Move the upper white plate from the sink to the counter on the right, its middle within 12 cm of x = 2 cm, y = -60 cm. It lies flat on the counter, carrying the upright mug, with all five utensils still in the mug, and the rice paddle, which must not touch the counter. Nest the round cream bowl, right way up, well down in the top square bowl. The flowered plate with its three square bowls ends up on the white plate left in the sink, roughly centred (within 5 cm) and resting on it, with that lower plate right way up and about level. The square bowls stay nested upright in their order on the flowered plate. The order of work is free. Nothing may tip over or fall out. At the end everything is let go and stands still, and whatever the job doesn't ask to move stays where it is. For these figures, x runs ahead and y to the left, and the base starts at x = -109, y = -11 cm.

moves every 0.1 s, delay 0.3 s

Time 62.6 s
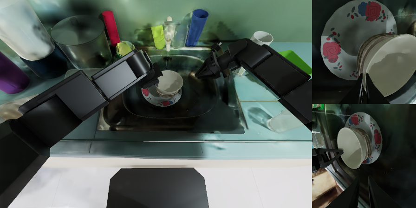C561 R545612346432573501573568498015e613566277 L504626345535593514587462532013e433575291

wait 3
L497493499500500500506
L493485497500500500506
L490475497
L486470499
L477469498
L474466495503501501500
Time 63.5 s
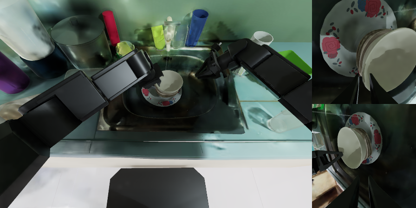C561 R545612346432573501573568498015e613566277 L504624341536593512587462532018e431574290

L474468490503501500500
L474469490503501500500
L478473489
L479474493503500500500
L486480499
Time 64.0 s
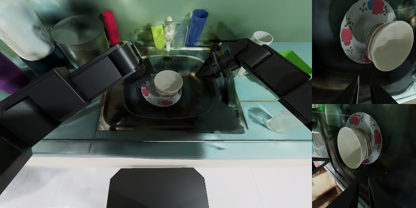C561 R545612346432573501573568498015e613566277 L494613335535593512587463533018e422570289

L493487503
L496491505
L496492505
L496492505
L496492505
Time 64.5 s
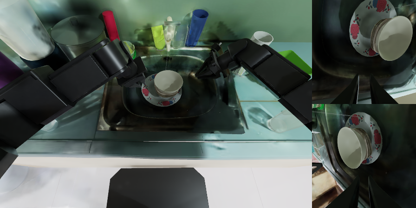C561 R545612346432573501573568498015e613566277 L490608332535593513587462532018e416568287

L496494504
L496498502
hold
hold
hold
hold
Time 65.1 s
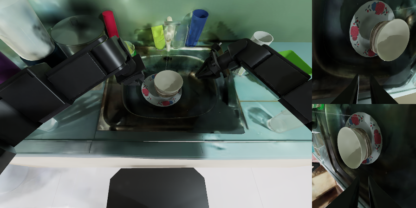C561 R545612346432573501573568498015e613566277 L489606333535593514587462532018e415567288

hold
hold
hold
hold
hold
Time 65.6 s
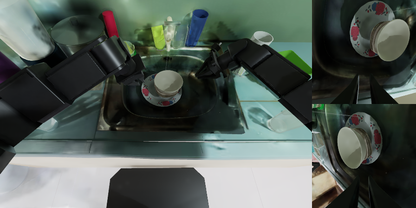C561 R545612346432573501573568498015e613566277 L489606333535593514587462532018e415567288

hold
hold
hold
hold
hold
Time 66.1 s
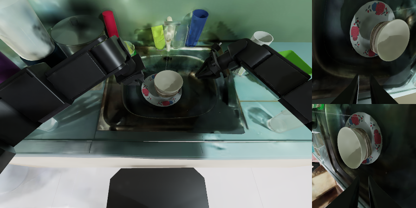C561 R545612346432573501573568498015e613566277 L489606333535593514587462532018e415567288

done
